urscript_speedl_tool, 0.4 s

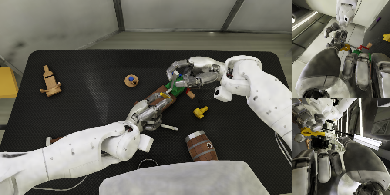R 83 524 300, -84 -1 -55, 51 -39 -77, 22, tips -39 -81 197, -36 -108 196, -18 -77 99, 1 -78 93, 19 -85 82. L 76 608 280, 93 -23 28, 2 80 59, 22, tips -45 83 195, -44 113 196, -21 74 101, -1 77 95, 18 83 84. Camera 786, 0 91 42, 100 0 0

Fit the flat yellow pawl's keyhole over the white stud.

speedl(in_tool([-0.032, -0.020, 0.052, 0.08, 0.82, 0.00]), a=5) # right
rq_move(188) # right
set_thumb([0.000, 0.000, 0.000]) # right
set_index([0.000, 0.000, 0.000]) # right
set_middle([0.000, 0.000, 0.000]) # right
set_ring([0.000, 0.000, 0.000]) # right
set_little([0.000, 0.000, 0.000]) # right
speedl(in_tool([0.000, 0.000, 0.000, 0.00, 0.00, 0.00]), a=5) # left
rq_move(255) # left
set_thumb([0.000, 0.000, 0.000]) # left
set_index([0.000, 0.000, 0.000]) # left
set_middle([0.000, 0.000, 0.000]) # left
set_ring([0.000, 0.000, 0.000]) # left
set_little([0.000, 0.000, 0.000]) # left
